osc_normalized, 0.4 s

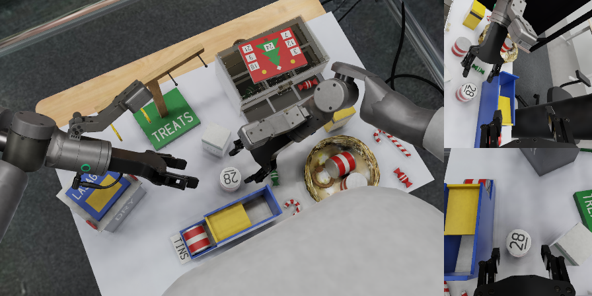R 296 -102 103, -2 73 -68, 100 3 0, 60. L 297 17 265, -44 -75 -50, -71 -5 71, 62. Camera 123 31 1012, 24 -12 -96, -44 -90 0

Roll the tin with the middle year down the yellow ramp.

[0.001, 0.004, -0.060, 0.000, 0.000, 0.000, -0.62, -0.004, -0.003, 0.002, -0.006, 0.004, 0.002, -0.75]
